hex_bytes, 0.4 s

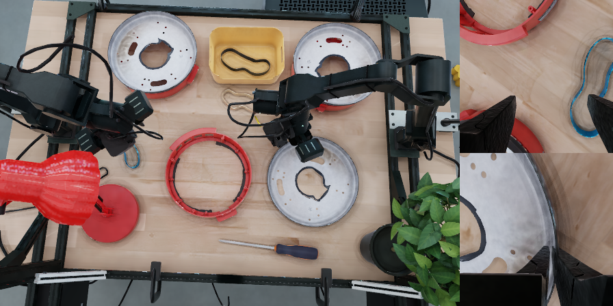R 189 992 253, 12 96 -27, -36 30 88, 3. L -229 879 253, 31 95 4, -82 29 -49, 56. Camera 1012, 1 98 22, 100 -1 0

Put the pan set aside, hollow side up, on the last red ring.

7FD79A6F97FE805812FFF6F59BD9A05304CF9A74B6
